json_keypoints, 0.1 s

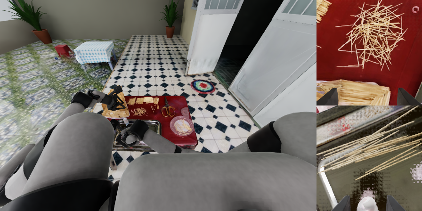R 326 255 43, 26 52 -82, 89 -45 0, 26. L 521 286 106, 29 -60 -75, -90 -43 0, 44. Base. Camera 65 61 580, 69 -1 -72, -1 -100 0
{"right": {"points": [295.5, 193.3, 141.4, 305.7, 265.6, 43.4, 346.9, 245.0, 43.3]}, "left": {"points": [486.2, 358.0, 195.7, 491.7, 272.0, 106.2, 549.6, 299.6, 106.3]}, "base": [0.0, 0.0, 0.000]}

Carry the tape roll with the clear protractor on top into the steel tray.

{"right": {"points": [294.5, 186.8, 151.8, 304.8, 259.6, 54.1, 346.6, 238.4, 54.0]}, "left": {"points": [486.2, 358.0, 195.7, 491.4, 271.9, 106.2, 549.8, 299.7, 106.3]}, "base": [0.0, 0.0, 0.001]}
